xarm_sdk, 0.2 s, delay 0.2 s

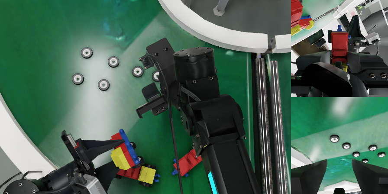R 527 29 103, 39 38 -84, -69 73 1, 44. L 367 75 136, 68 -73 0, 62 57 53, 31. Camera 328 19 750, 24 6 -97, 24 -97 0
right.set_servo_cartesian([526.7, 29.2, 102.5, 179.5, 33.2, -136.9])
right.set_gripper_position(448)
left.set_servo_cartesian([367.1, 75.5, 136.0, 90.2, 58.0, 42.9])
left.set_gripper_position(317)

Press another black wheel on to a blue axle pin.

right.set_servo_cartesian([554.1, 42.1, 71.3, 179.5, 33.6, -147.1])
right.set_gripper_position(457)
left.set_servo_cartesian([367.0, 75.3, 133.2, 90.4, 26.3, 43.3])
left.set_gripper_position(173)
